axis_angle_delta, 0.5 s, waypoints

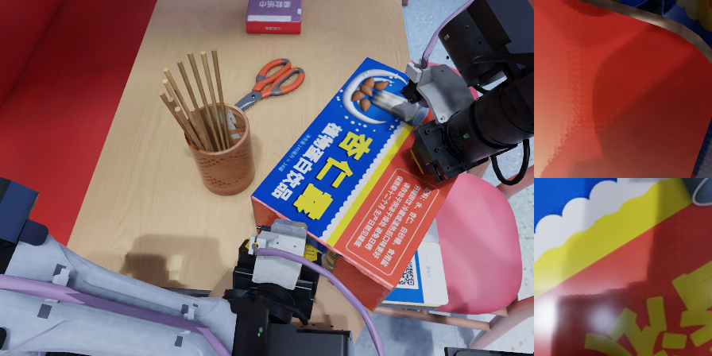R 256 -167 152, 30 16 -94, 48 -88 0, 0. L 148 22 67, 90 -11 -43, -12 -99 -1, 53. Camera -39 6 581, 50 8 -86, 8 -100 -5

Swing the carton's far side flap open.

right position: 0.0 0.0 0.0
left position: 1.8 2.0 1.3; rotation: -0.07 -1.00 -0.02 3.1; gripper: 5.3
